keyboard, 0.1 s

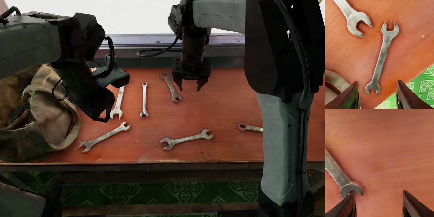R 89 509 471, 4 100 0, 100 -4 -9, 47. L -145 456 330, 10 99 9, 77 -2 -64, 39. Camera 554, 1 80 60, 100 -2 0

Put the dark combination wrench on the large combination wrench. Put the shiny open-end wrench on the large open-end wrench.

R> d9 w2 L> d2 f4 s1 k1 e1 j1 x1
